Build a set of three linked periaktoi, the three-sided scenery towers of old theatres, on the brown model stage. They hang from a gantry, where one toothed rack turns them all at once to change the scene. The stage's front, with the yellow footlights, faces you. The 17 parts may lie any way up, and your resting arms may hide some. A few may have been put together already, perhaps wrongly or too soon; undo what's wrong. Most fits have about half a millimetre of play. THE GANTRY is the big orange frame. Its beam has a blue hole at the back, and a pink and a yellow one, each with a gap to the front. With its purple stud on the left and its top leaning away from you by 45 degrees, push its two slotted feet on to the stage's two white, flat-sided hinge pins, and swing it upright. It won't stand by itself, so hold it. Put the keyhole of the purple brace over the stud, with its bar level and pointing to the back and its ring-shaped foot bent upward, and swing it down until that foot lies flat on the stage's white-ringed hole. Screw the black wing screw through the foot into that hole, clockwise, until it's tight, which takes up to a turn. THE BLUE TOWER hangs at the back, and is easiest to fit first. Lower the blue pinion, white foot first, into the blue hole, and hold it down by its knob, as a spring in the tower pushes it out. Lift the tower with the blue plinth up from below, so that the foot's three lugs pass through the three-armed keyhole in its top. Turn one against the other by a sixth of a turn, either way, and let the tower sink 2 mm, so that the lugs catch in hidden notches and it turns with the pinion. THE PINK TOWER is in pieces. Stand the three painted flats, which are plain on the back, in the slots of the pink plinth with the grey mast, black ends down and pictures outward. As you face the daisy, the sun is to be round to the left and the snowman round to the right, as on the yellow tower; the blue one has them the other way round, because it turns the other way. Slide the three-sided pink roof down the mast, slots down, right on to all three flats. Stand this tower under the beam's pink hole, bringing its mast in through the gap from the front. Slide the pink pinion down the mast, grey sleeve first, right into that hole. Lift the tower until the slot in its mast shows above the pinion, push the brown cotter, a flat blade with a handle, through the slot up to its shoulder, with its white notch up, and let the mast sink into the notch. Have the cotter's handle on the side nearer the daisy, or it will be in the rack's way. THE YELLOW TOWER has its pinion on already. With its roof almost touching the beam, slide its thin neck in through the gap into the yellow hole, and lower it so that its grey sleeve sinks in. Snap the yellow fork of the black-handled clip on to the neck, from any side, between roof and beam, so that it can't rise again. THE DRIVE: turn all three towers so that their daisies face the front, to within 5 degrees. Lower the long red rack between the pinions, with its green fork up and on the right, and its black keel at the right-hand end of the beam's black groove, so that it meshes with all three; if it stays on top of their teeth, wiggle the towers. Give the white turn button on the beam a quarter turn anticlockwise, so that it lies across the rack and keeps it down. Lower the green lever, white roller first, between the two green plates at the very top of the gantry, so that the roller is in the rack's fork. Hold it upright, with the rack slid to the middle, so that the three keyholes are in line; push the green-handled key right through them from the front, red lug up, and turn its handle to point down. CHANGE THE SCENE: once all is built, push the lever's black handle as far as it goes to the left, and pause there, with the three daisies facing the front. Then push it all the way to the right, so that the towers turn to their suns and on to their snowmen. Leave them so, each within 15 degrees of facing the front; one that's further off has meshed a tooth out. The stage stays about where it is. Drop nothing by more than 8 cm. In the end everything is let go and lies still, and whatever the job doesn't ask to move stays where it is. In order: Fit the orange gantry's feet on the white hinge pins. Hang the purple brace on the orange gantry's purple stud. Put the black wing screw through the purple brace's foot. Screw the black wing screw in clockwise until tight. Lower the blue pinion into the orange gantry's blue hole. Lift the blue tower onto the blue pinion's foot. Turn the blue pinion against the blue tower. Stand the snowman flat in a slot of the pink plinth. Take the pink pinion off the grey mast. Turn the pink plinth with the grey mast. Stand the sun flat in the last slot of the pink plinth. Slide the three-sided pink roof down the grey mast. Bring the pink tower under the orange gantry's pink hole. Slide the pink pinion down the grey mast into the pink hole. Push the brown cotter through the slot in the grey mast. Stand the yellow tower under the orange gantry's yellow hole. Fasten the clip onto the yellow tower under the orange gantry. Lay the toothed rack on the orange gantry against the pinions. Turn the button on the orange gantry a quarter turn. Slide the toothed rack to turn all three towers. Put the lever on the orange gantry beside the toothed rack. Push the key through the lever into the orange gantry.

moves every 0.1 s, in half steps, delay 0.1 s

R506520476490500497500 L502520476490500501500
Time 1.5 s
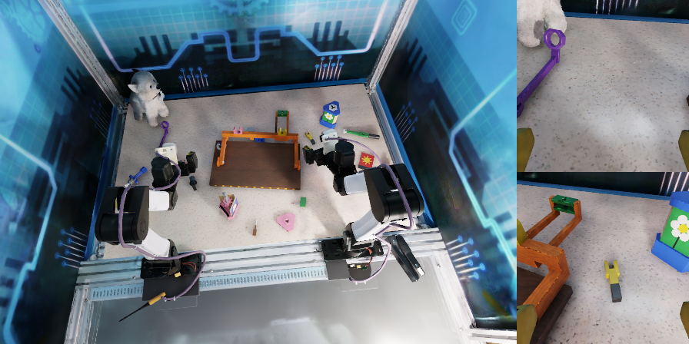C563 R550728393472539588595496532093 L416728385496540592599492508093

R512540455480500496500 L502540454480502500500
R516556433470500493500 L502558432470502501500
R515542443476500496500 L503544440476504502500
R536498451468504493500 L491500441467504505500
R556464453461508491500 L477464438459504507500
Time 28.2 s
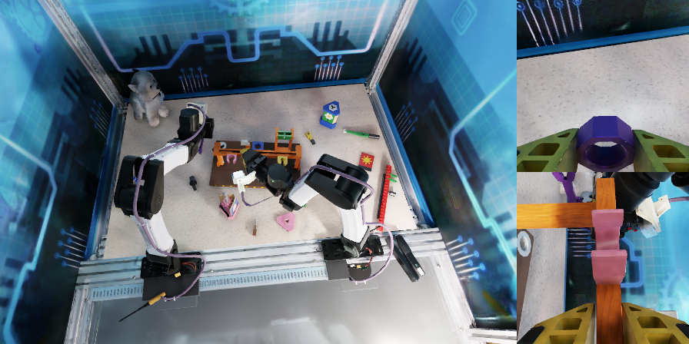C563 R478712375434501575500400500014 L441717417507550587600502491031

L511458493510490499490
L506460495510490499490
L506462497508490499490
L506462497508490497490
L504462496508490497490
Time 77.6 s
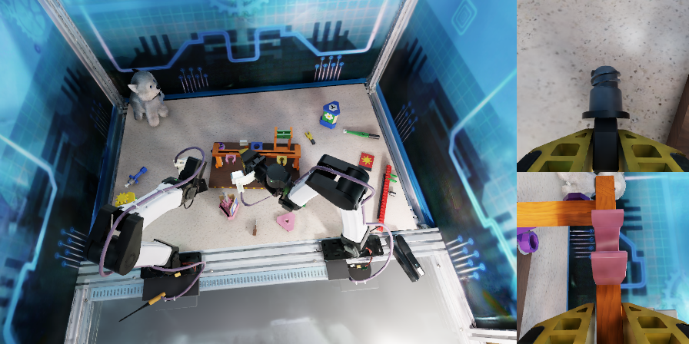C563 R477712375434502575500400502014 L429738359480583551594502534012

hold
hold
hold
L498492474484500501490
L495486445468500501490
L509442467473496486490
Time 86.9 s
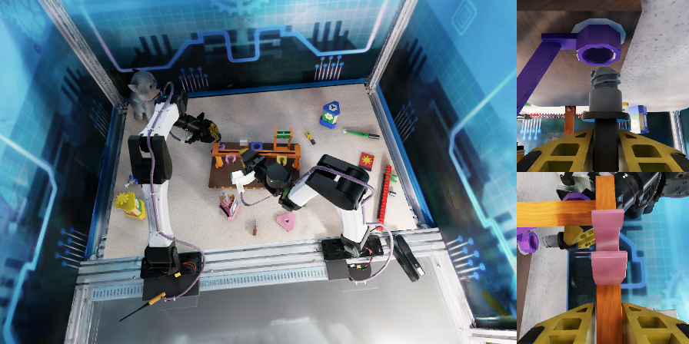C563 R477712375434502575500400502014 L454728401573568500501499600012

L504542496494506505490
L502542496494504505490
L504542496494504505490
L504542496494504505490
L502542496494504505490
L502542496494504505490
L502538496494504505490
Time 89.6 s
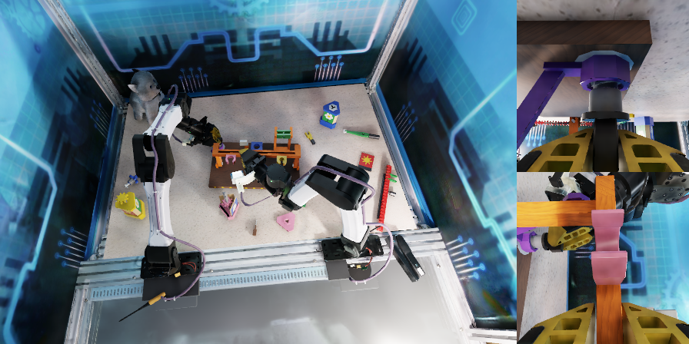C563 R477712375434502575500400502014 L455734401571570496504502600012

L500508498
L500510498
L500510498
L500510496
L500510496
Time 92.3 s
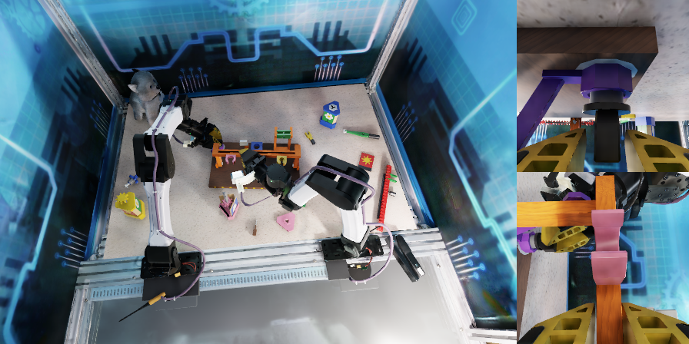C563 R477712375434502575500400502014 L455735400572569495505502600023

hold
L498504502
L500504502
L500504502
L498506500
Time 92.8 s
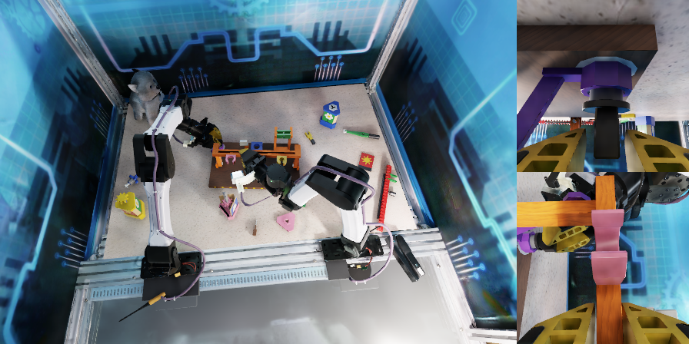C563 R477712375434502575500400502014 L455735400572569495505502600023

L498504500
hold
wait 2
L492508497497500514500
L486512495494498522500
L485514493494498526500
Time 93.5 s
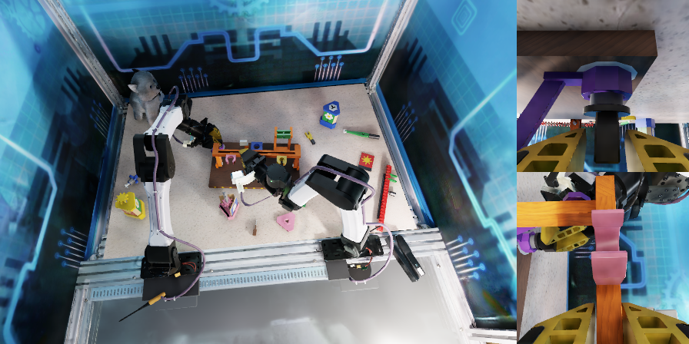C563 R477712375434502575500400502014 L454736400570571495505502600023

L493510493494498526500
L501502494496500524500
L504496498496500522500
L502498496496498522500
L496502496494498520500
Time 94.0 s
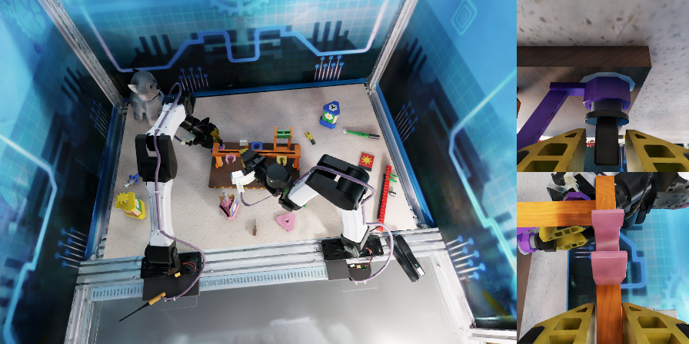C563 R477712375434502575500400502014 L453736401560580494506503600023

L495506492492496519500
L494504496494496520500
L497504494494498520500
L499502494494498520500
L497504494494498520500
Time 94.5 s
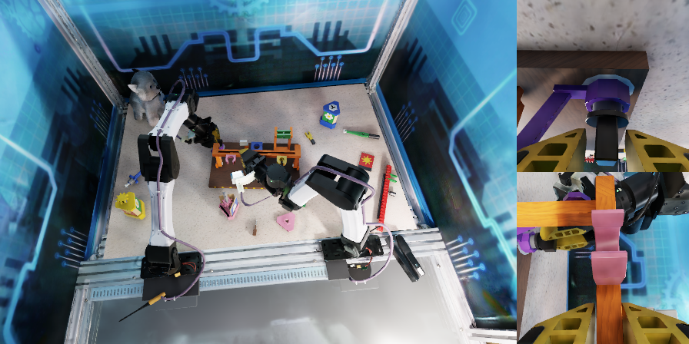C563 R477712375434502575500400502014 L453736400552585493506505600023

L497504494494496520500
L495506494494496522500
L495504494494496522500
L495504494494498522500
L498504496496498518500
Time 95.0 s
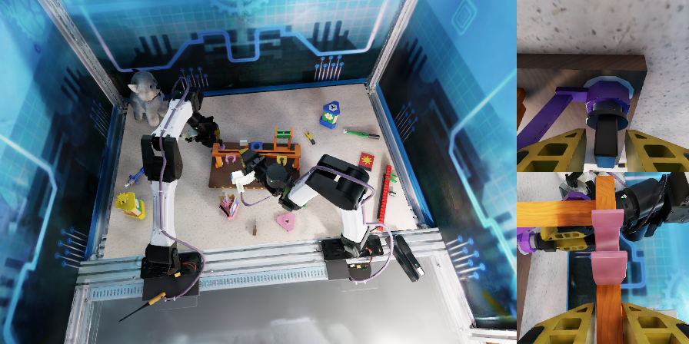C563 R477712375434502575500400502014 L452736400543590492505506600023

L500504496496498518500
L500506496497498516500
L502504498497498516500
L500504498497498512500
L498504496497496510500
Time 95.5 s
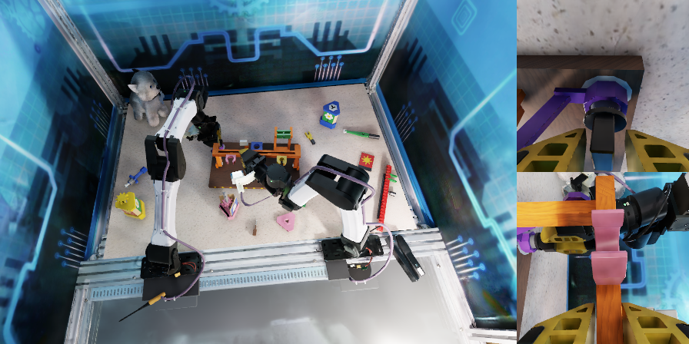C563 R477712375434502575500400502014 L453737401536593492506507600023

L497504494497496506500
L499502494497496506500
L499502494497496506500
L501502494
L501500494
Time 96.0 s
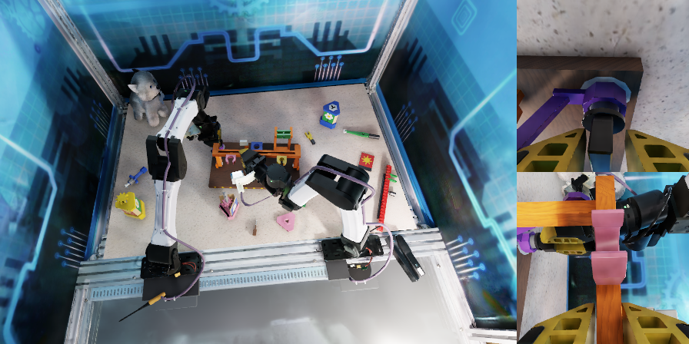C563 R477712375434502575500400502014 L453737401534594492505507600023

L501500494
L498500496
hold
L500494500
L500494500
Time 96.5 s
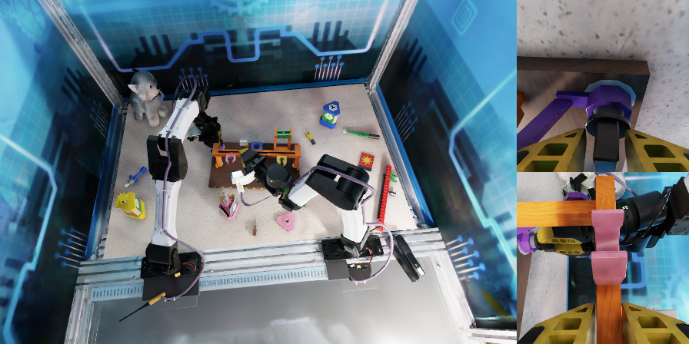C563 R477712375434502575500400502014 L453738400532594491504509600023

L500494500
L500494500500500498487
L500494500500500498487
L500494500500500498492
L498496500
L498496500
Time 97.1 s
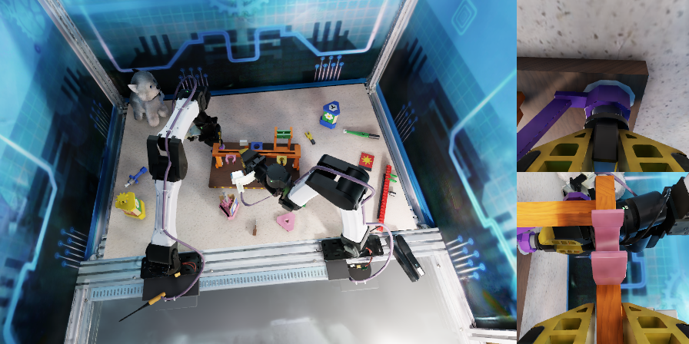C563 R477712375434502575500400502014 L453738400532594491504508600013

L498496500
L498496500
L498496498
L500496498
L500496498
L500496498
L500496498
L502496498
L502496498
L500496498
L500496498
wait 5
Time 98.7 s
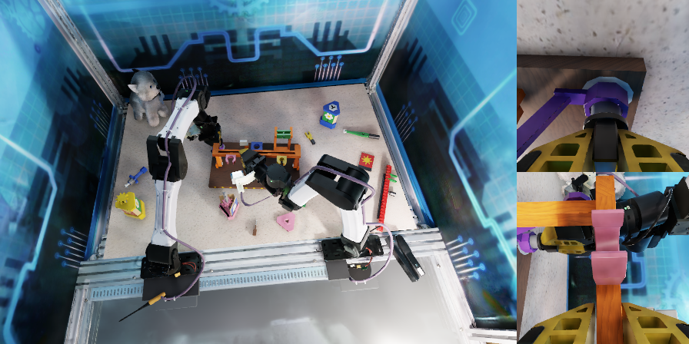C563 R477712375434502575500400502014 L453737401533594491504508600012

L496504498504512504500
L492506497507524511500
L488506499511534515500
L486506503515538517500
L488508505516540521500
L489510509518542524500
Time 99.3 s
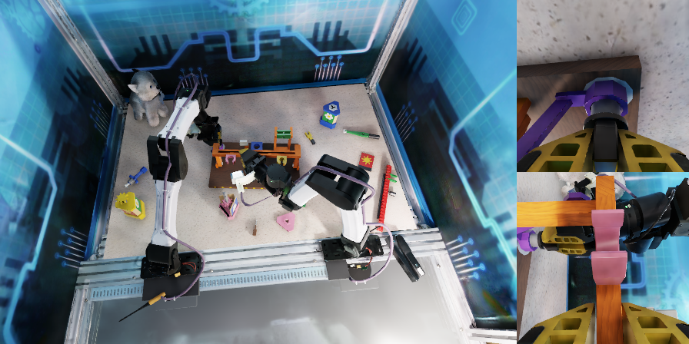C563 R477712375434502575500400502014 L452737400529595491518504598012

L487508509520544526500
L485508509520546528500
L485508511520546528500
L485506515522546528500
L483506515522548528500
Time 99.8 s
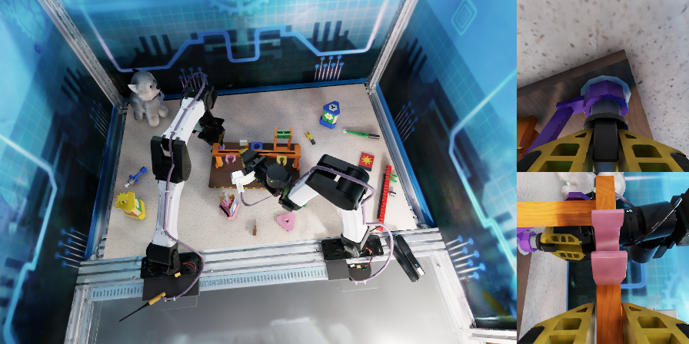C563 R477712375434502575500400502014 L453737400519598493541499591012

L485508517522552528500
L485508515522556528500
L487508511522558526500
L485508513520560526500
L485508515518560526500
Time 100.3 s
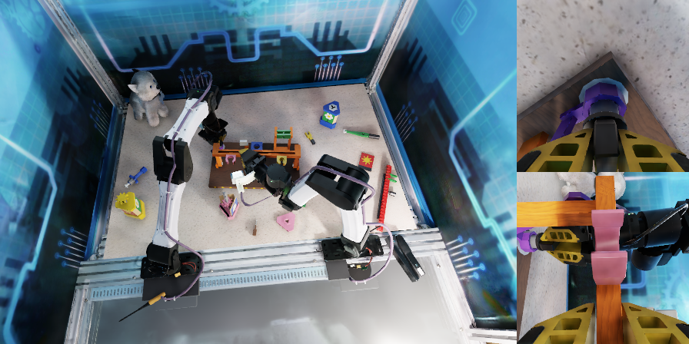C563 R477712375434502575500400502014 L452737400510599496562497578012

L485508515518562526500
L485508517518560526500
L491510517518560524500
L492510517518560522500
L493510515516562519500
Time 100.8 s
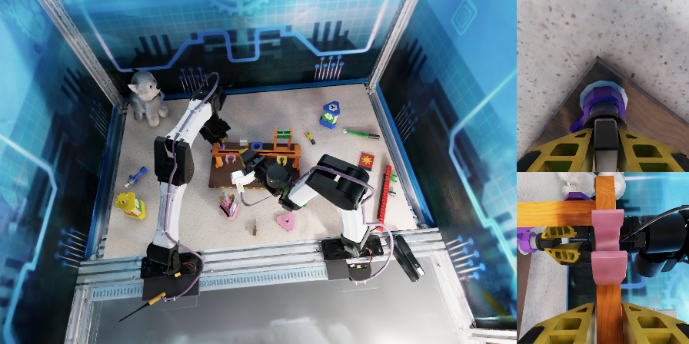C563 R477712375434502575500400502014 L452737401502600500583498556012

L491510515515560517500
L491510513513560515500
L493510513511558511500
L493510513511558509500
L491512513509556509500
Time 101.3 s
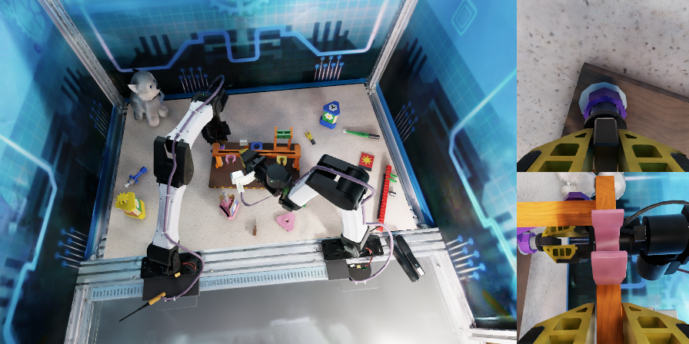C563 R477712375434502575500400502014 L452737401499600504596500528012

L491512511509552509500
L491512509507548507500
L491512509505542506500
L493510507506538504500
L495510508504534504500
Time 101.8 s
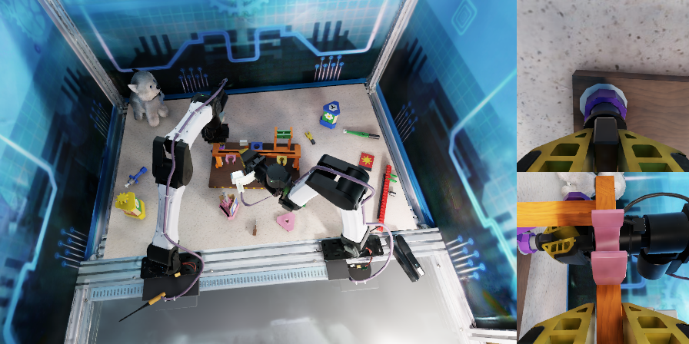C563 R477712375434502575500400502014 L452737401499600506600501502012

L496510506504534504500
L496510504502532502500
L496510504502532502500
L494508501500530502500
L494506499498530504500
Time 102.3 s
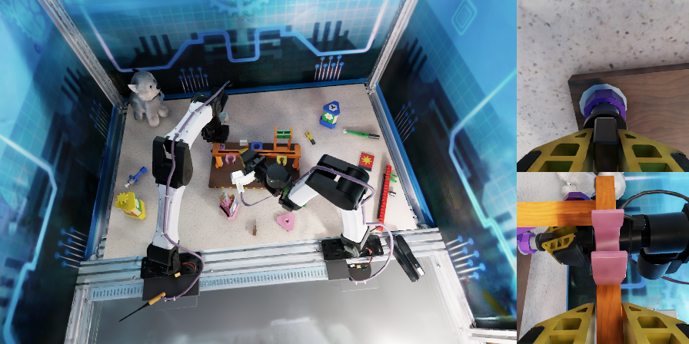C563 R477712375434502575500400502014 L452737401498600506599503485012

L494506497496528502500
L492506497494528501500
L494508499492526501500
L496514504492526499500
L499526506492526499500
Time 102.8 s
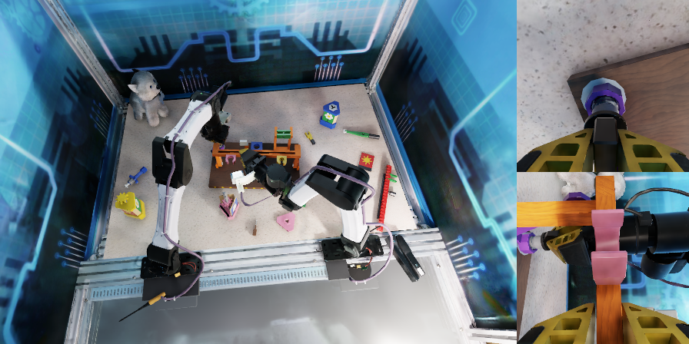C563 R477712375434502575500400502014 L452734401498600506595503469012

L499534508492526497500
L501536508492524495500
L501534506493524493500
L501536508493524491500
L503536508495526492500
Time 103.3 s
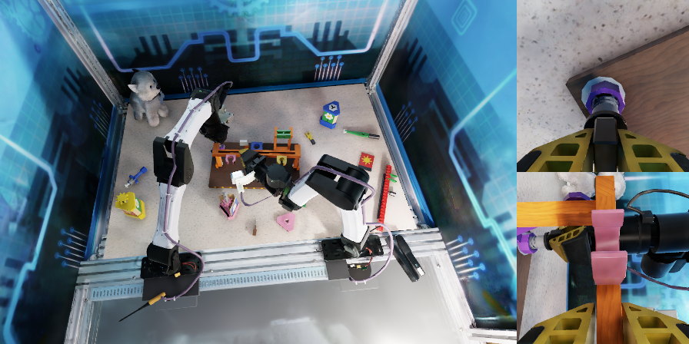C563 R477712375434502575500400502014 L452733401500600503589502455012

L503536510495522490500
L503536512497518490500
L503536510497516490500
L501536510497514490500
L501536510499510492500
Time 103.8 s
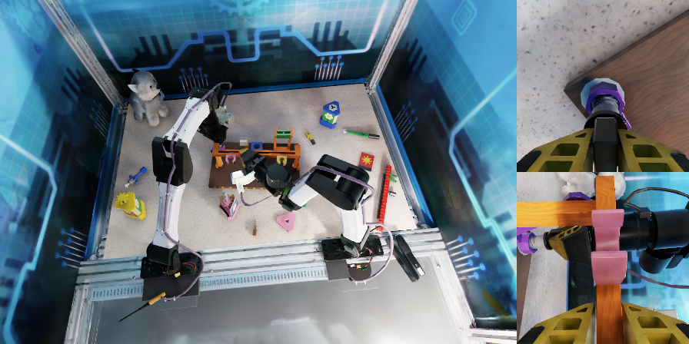C563 R477712375434502575500400502014 L452734401504600502583498445012

L503536510499506494500
L503536508498504496500
L503536508
L503536508
L503534508
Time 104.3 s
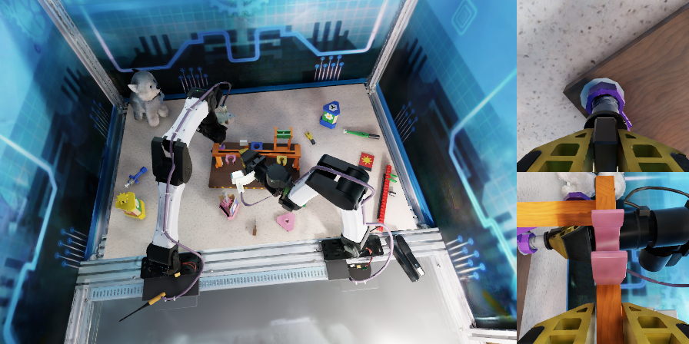C563 R477712375434502575500400502014 L452734401505600502581497442012

L503530508
L503520506
L501514506
L501514506
L501514506
L501514506
L502514504
L502514504
L502514502
L502514502
L502514502
L502514502
L502514502
L502514502
L509512509503514492500
L517512515507530485500
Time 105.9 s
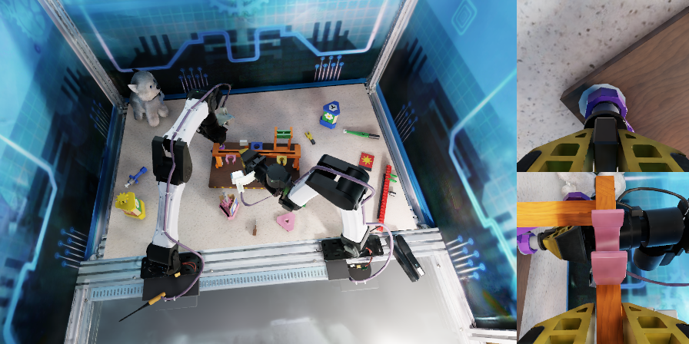C563 R477712375434502575500400502014 L452736402507600501581495441012

L517512515510542479500
L517512515514550477500
L515512513518554477500
L515512513520556480500
L513514507518552481500
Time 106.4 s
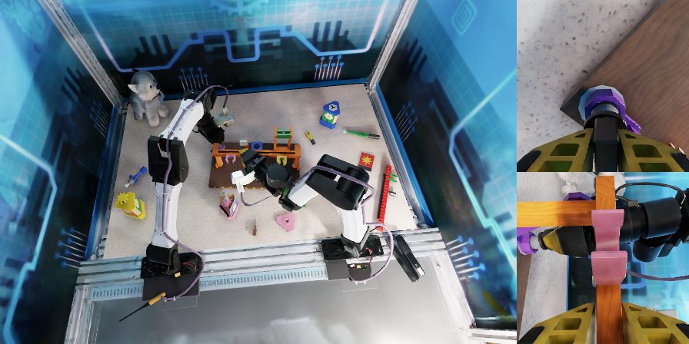C563 R477712375434502575500400502014 L452736402516599502566491425012

L512516503513546485500
L512516503511534489500
L512514499507530493500
L512514497507528493500
L510514497504528494500
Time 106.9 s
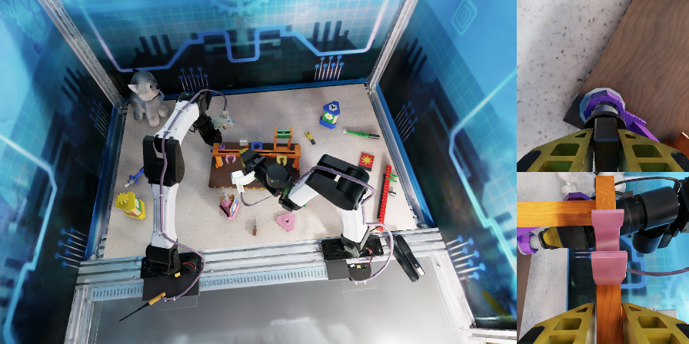C563 R477712375434502575500400502014 L452736402524597504548492413012

L510514497504530494500
L512514497503532494500
L512514497503530492500
L514512499503530490500
L514512497501530490500
